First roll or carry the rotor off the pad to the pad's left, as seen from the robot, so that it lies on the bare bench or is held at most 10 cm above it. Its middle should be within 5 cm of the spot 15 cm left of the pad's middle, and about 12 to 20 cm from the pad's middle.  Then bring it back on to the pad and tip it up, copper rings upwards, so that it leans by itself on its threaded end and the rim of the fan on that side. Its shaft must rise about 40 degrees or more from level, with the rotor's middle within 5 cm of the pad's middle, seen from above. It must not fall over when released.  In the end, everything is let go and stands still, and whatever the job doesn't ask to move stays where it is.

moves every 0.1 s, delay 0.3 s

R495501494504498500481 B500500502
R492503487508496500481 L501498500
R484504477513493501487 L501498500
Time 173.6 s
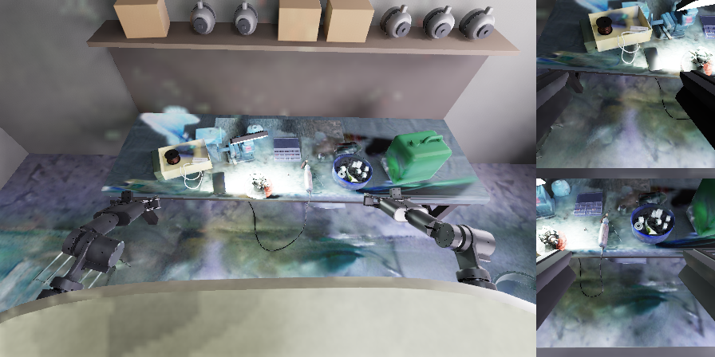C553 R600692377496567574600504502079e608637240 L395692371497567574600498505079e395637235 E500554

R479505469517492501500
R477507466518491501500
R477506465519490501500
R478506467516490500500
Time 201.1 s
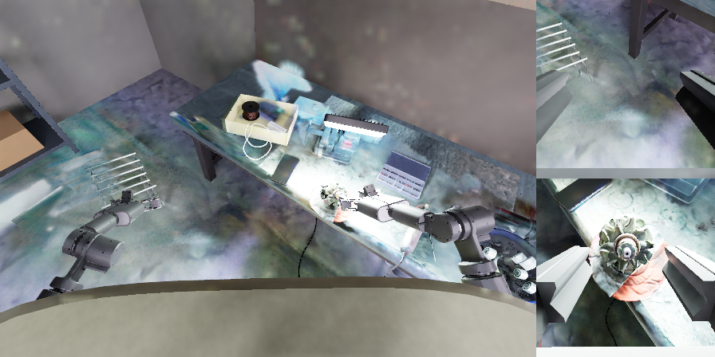C553 R570677365478571567595500531058e616635246 L395692371497566575600498505079e395637236 E500554

hold
hold
hold
hold
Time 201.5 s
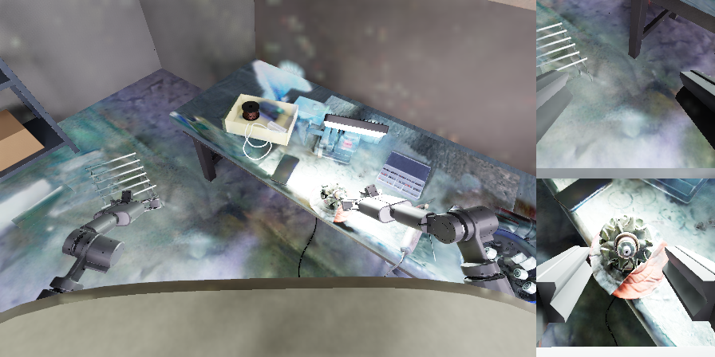C553 R570676365478571567595500531058e617635245 L395692371497566575600498505079e395637236 E500554

hold
hold
hold
hold
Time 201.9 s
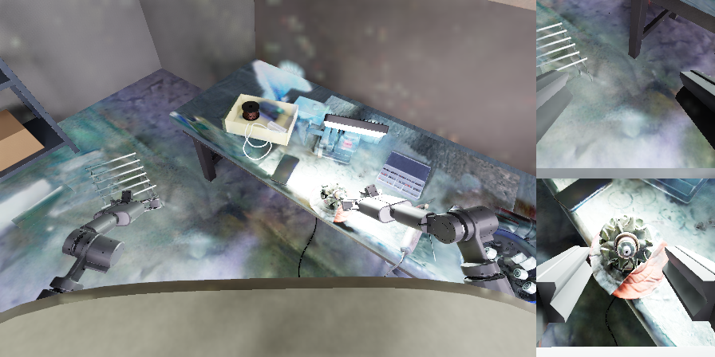C553 R570676365478571567595500531058e617635245 L395692371497566575600498505079e395637236 E500554

hold
hold
hold
hold
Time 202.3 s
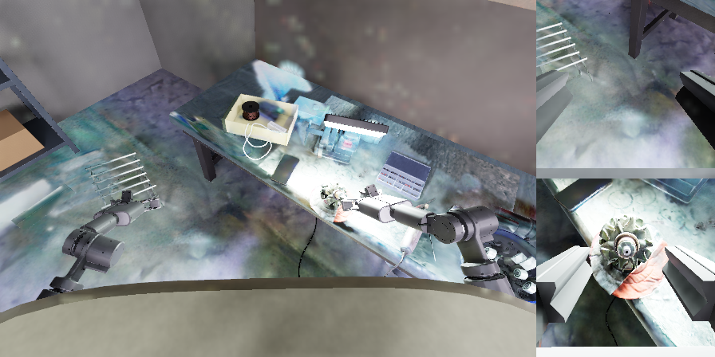C553 R570676365478571567595500531058e617635245 L395692371497566575600498505079e395637236 E500554

done
